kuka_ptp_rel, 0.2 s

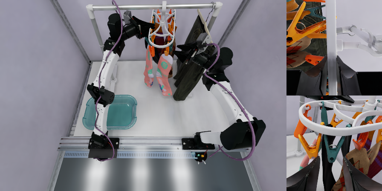R joints 6 77 70 27 -50 -1, 381 -133 444, 51 83 23, 79 -56 26, 33. L joints -19 132 155 -16 39 -87, 512 -12 487, 53 -85 9, -16 1 99, 12. Camera -122 17 865, 49 3 -87, 1 -100 -3

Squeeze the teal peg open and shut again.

R: PTP_REL {A1 -0.02, A2 -0.06, A3 -0.20, A4 -0.02, A5 0.02, A6 0.00}
R: GRIP(32.8)
L: PTP_REL {A1 0.00, A2 -0.24, A3 -0.41, A4 0.16, A5 0.01, A6 -0.01}
L: GRIP(0.0)
